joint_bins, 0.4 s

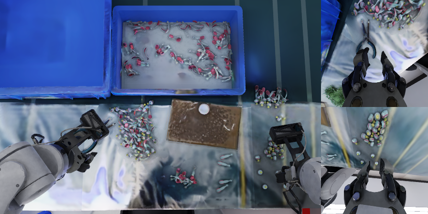R joints -110 -12 81 -131 -23 34 66, 201 -322 45, 1 0 -100, 18 -98 0, 26. L joints 96 -45 -68 -126 57 -14 -69, 261 190 45, 22 -27 -94, -79 -61 -1, 32. Camera 236 2 898, 16 0 -99, 1 -100 0

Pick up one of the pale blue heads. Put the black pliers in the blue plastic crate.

130 126 124 129 126 128 127 52 128 128 130 130 130 128 131 64
